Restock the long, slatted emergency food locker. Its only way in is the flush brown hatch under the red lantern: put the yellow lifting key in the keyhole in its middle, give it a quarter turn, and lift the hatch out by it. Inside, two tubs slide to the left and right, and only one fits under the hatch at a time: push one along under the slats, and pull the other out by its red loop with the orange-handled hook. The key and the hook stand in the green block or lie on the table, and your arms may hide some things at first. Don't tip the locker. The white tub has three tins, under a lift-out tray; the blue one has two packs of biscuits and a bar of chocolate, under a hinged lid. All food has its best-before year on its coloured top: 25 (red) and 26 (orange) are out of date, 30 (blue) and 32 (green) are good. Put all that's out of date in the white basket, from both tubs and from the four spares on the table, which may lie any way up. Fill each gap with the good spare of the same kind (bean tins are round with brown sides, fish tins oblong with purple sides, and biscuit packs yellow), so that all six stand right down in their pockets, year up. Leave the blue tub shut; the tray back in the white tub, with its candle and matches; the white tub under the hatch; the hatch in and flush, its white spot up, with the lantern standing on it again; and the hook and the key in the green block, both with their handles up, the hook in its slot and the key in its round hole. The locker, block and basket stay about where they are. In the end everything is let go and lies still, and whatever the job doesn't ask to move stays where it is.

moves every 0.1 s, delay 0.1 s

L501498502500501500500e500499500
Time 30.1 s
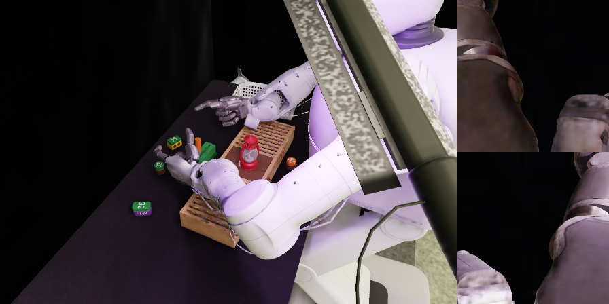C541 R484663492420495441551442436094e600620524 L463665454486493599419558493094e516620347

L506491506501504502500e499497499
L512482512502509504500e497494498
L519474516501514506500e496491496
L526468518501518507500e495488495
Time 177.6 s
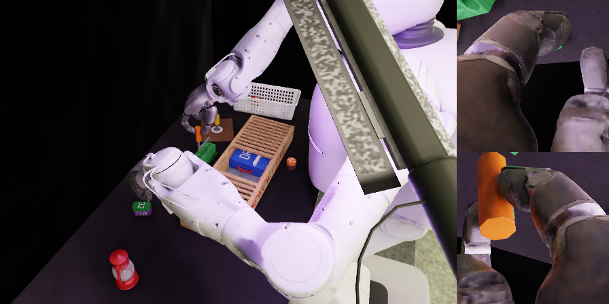C541 R478663463499600500589501454015e557566495 L457664407509594533403500525016e530615320

R500496479497484503490e502501505
R502495472496479504490e503501506
R506493467495475505490e503502507
R511492464495472504490e504502509
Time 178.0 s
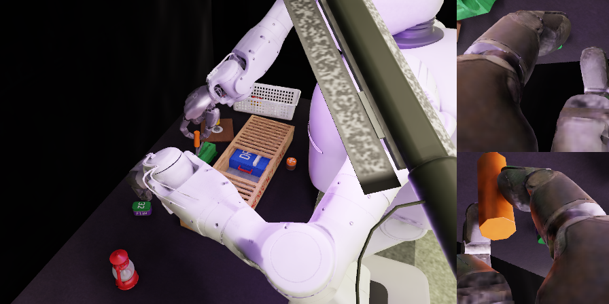C541 R479661452494600494598505483015e558567497 L457664407509594533403500525016e530615320

R517492463496469504490e504502509
R525492464497466504490e505502509
R532492467498464504490e506502510
R537493472499463503490e506502510
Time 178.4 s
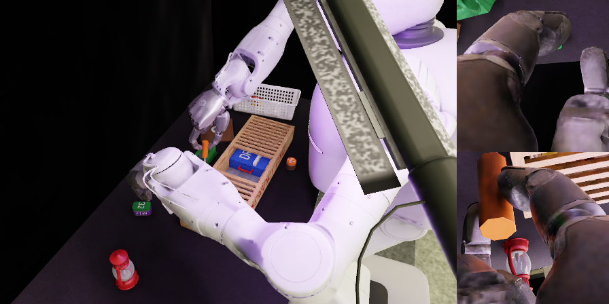C541 R489657436493599486594511533015e560567501 L457664407509594533403500525016e530615320

R541494478500464502490e506502510
R543496485502465502490e506503510
R543498492504465502490e506503509
R541500500505467502490e505502508
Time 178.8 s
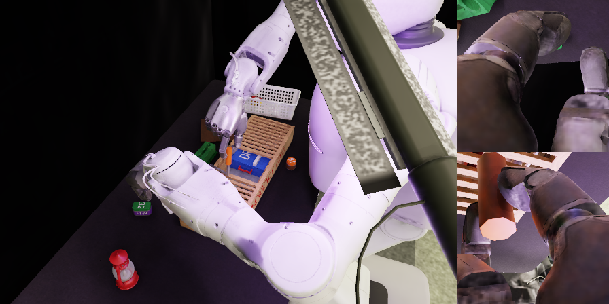C541 R507656430498599487563511577015e562568505 L457664407509594533403500525016e530615320

R537501506506471501490e505502508
R532502509506474501490e505502507
R526503512506478501490e504502506
R520502512506483501490e504502505
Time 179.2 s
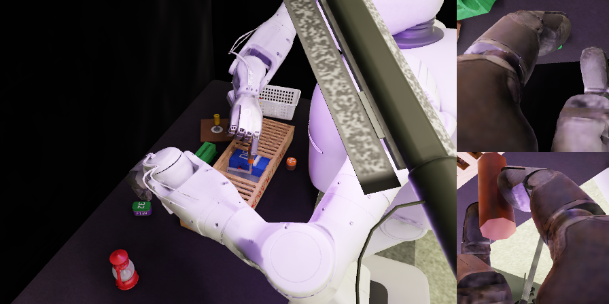C541 R521657433500600496528504596015e564569508 L457664407509594533403500525016e530615320

R514501509504487501490e503501504
R508501506502493500490e501501502
R503500502e500500501
hold
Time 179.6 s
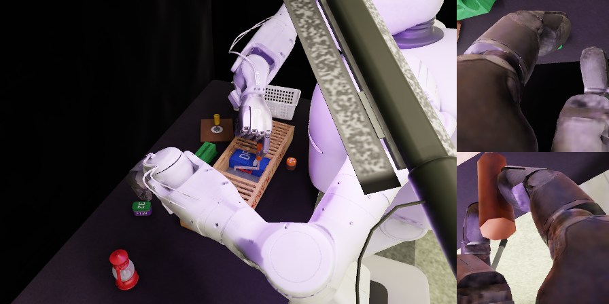C541 R525657436499600500516500599015e565570509 L457664407509594533403500525016e530615320

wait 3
R499512500e496506498
R498533500e491519495
R500537500e491522494
R501519499e496511497
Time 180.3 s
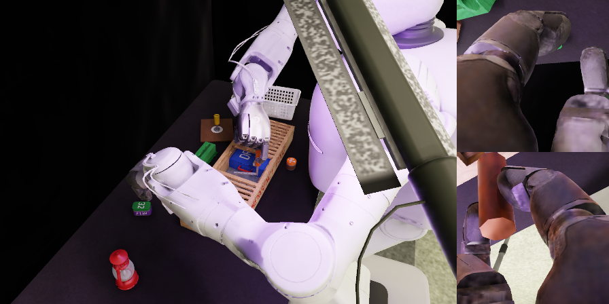C541 R525667436500600500516500599015e563574508 L457664407509594533403500525016e530615320

R500504499
hold
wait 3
R497500494500497501490
R494500489500494501490
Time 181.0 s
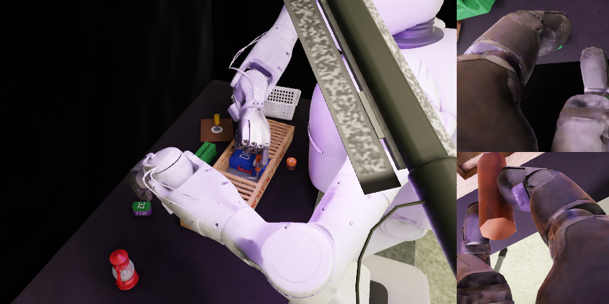C541 R524668435499600500515500599015e561576506 L457664407509594533403500525016e530615320

R496500491500495500490
R497500492500496499490e491491482
R496500490500495500490e489489479
R497506493500496500490
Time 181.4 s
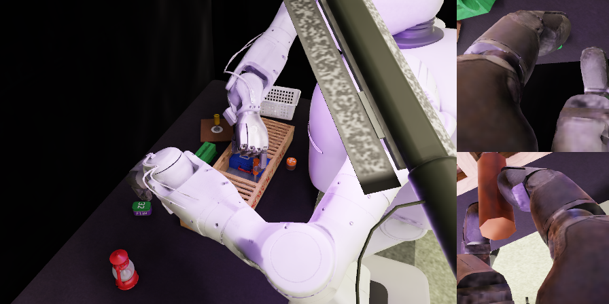C541 R522668431499600500507500600015e558575501 L457664407509594533403500525016e530615320

R500512498
R501511500
R503504506500502500490
R505501511500503500490e504489503
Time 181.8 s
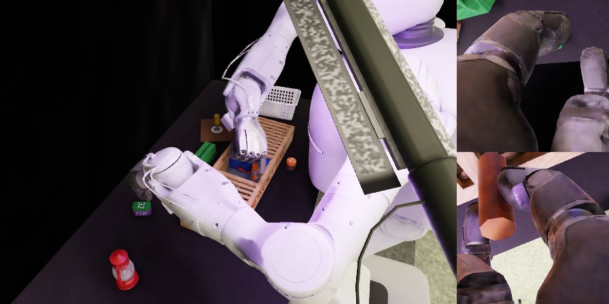C541 R523672431499600499507501600015e557575499 L457664407509594533403500525016e530615320

R505500513501504500490e504486503
R506500513501504500490
R505500510
R505500510500503500490
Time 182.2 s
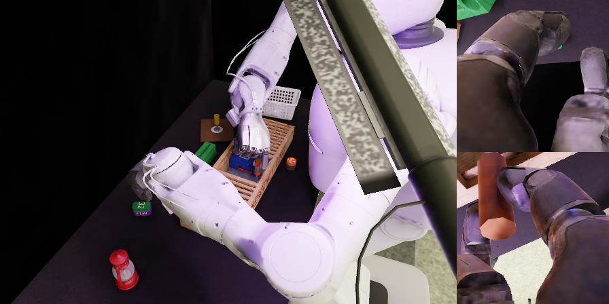C541 R525672436499600500512500599015e559572501 L457664407509594533403500525016e530615320

R506500512500504500490
R506500514500504500490e505488503
R506500514500504500490e505486501
R506500513500504500490
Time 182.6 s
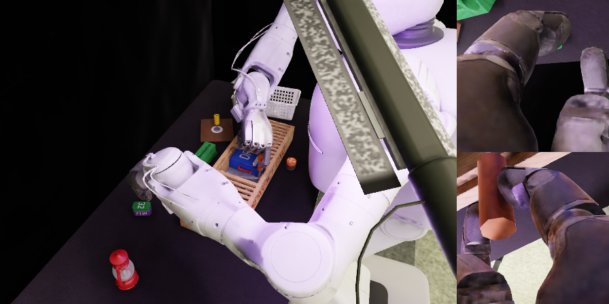C541 R528672441499600500517500599015e561569504 L457664407509594533403500525016e530615320

R503500509
R503500509501503500490
R506500511501504500490
R505500510500503500490e503491500
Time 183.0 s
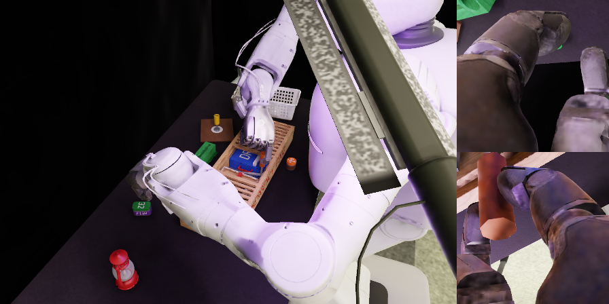C541 R530672445499600500522500598015e564566506 L457664407509594533403500525016e530615320

R504500511500503500490e503490499
R505500512500504500490
R506500513500505500490
R504500510500503500490
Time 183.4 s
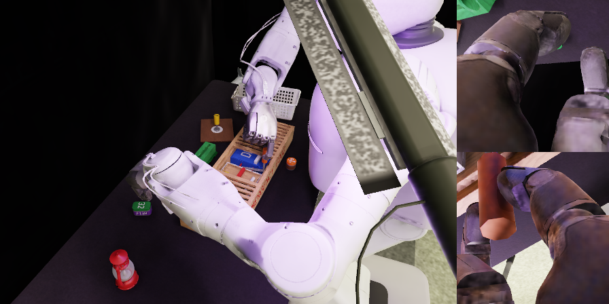C541 R532672450499600500527501596015e566564507 L457664407509594533403500525016e530615320

R504500511501503500490
R506500512501504500490e506493503
R506501514500504500490e506493503
R504500510
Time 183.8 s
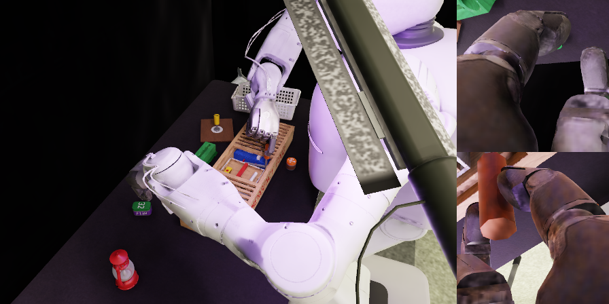C541 R534672454499600500532500595015e569561509 L457664407509594533403500525016e530615320

R501491503
R499482498
R499475499
R500471500
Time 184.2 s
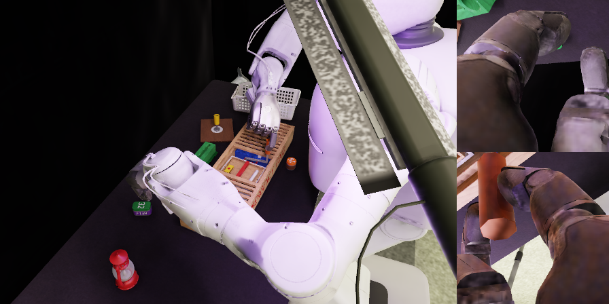C541 R534665455499600500532500595015e572557510 L457664407509594533403500525016e530615320

R500474500
R500480501e508482495
R500490501e503488494
R500497500
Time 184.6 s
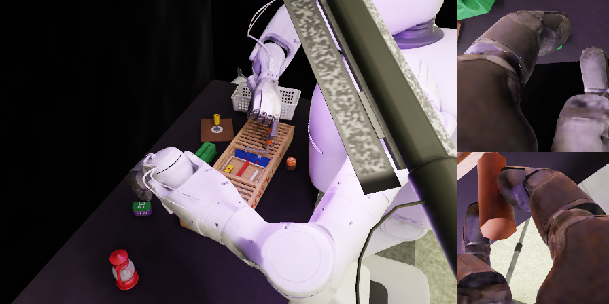C541 R534657455499600500533500595015e575551509 L457664407509594533403500525016e530615320

hold
hold
R498500498500503500490e500500499
R491499495498508501490e498500498
R479498491496514502490e496502497
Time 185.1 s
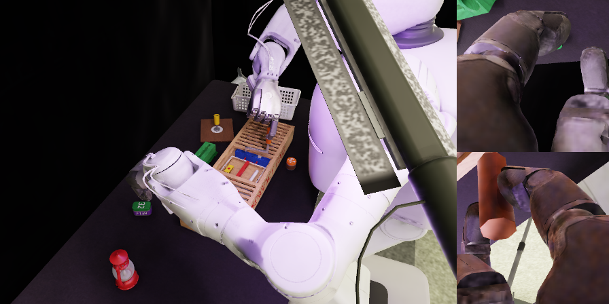C541 R532657454498600499538502593015e574551508 L457664407509594533403500525016e530615320

R469497489495521502490e493504496
R461497489494526502490e492504495
R455498492494531502490e490505493
R451499497495535502490e489506493
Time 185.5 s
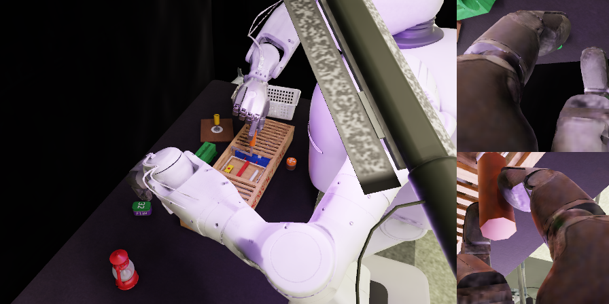C541 R516655450493599492570511571015e572552506 L457664407509594533403500525016e530615320

R451500504496537501490e489507492
R453502511496538500490e489507492
R459504517497538499490e489507491
R467507521499538497490e489507491
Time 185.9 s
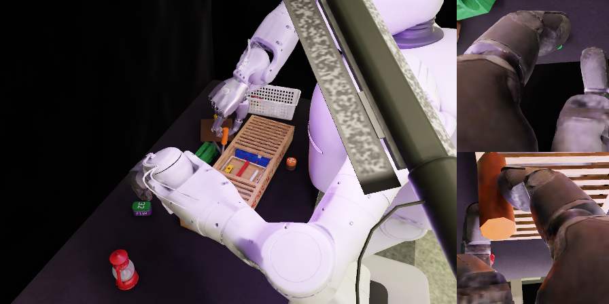C541 R496656454487599491597514521015e567555503 L457664407509594533403500525016e530615320

R475510524500536495490e490508491
R484511524501534494490e490508492
R492512522502530493490e492507492
R498511518502525493490e493506493
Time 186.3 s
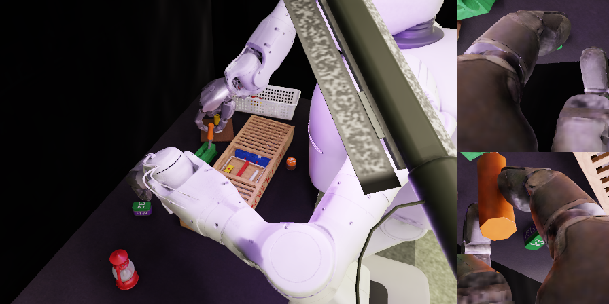C541 R488660464493600498595506470015e563558500 L457664407509594533403500525016e530615320

R502509515501521494490e494505494
R503507511501515495490e496504496
R502505506501508497490e497503497
R501502501500503499490e499501499
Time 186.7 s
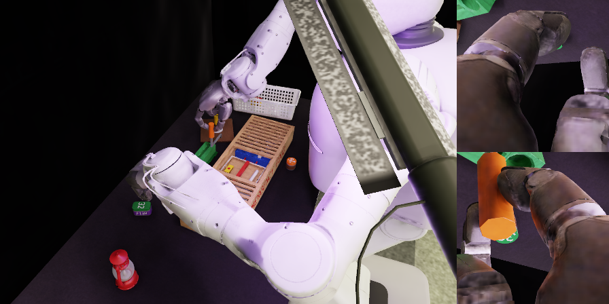C541 R489663468500600500586500450015e561559498 L457664407509594533403500525016e530615320

hold
hold
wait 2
R492502497e496504495
R475505489501499500490e487513485
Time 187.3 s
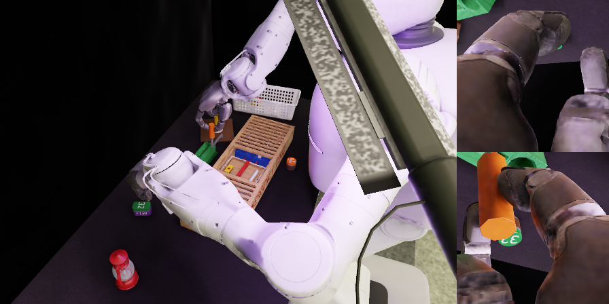C541 R488663468500600500586500449015e560561496 L457664407509594533403500525016e530615320

R466507480e482521478
R474506480500498499490e486518482
R489503490e494508491
R498501497
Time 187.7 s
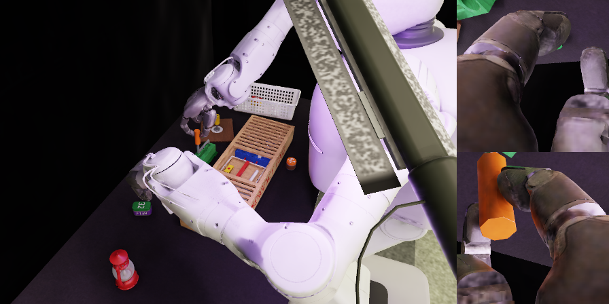C541 R477665462500600501587500450015e555566491 L457664407509594533403500525016e530615320

hold
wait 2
R500504500e499503500
R500510500e498507499
R500511500e498508499
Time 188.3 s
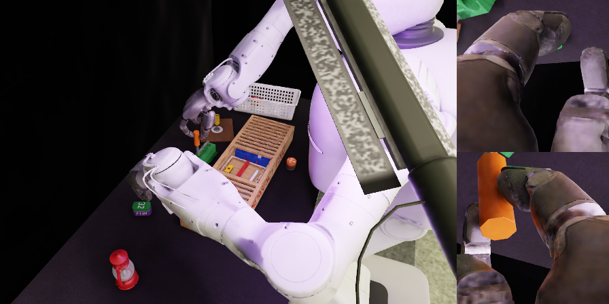C541 R477667462501600501587500450015e555568490 L457664407509594533403500525016e530615320

R500506500e499504500
hold
hold
hold
